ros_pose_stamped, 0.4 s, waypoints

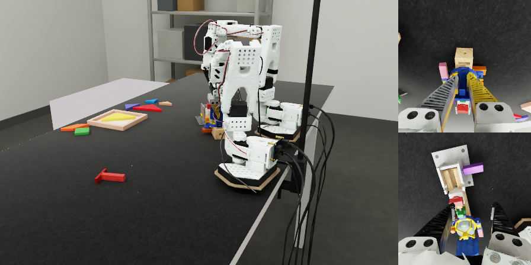R 172 -174 109, 2 0 -100, -90 -44 -2, 36. L 124 -49 76, 20 -29 -94, 79 61 -2, 6. Camera -224 738 340, 42 -84 -35, -89 -45 0
right_pose: {position: {x: 0.1721, y: -0.1741, z: 0.1089}, orientation: {x: -0.849, y: 0.528, z: -0.009, w: 0.008}}
right_gripper: {position: 0.0356}
left_pose: {position: {x: 0.1238, y: -0.0486, z: 0.0760}, orientation: {x: 0.432, y: 0.884, z: -0.085, w: 0.156}}
left_gripper: {position: 0.0063}

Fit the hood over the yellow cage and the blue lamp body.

right_pose: {position: {x: 0.1724, y: -0.1733, z: 0.1086}, orientation: {x: -0.850, y: 0.527, z: -0.011, w: 0.009}}
right_gripper: {position: 0.0355}
left_pose: {position: {x: 0.1222, y: -0.0468, z: 0.0749}, orientation: {x: 0.434, y: 0.883, z: -0.086, w: 0.158}}
left_gripper: {position: 0.0000}
